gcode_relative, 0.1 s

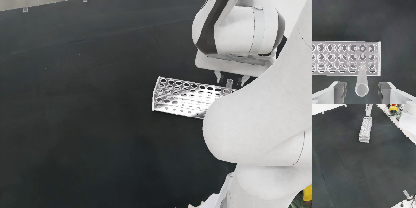R 324 -134 157, 0 0 -100, -57 -82 0, 40. Camera -234 319 734, 66 -28 -70, -37 -93 2

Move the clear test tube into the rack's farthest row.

G91 G1 X-0.2 Y0.0 Z-3.2 A0.0 B0.0 C0.0 S39.1
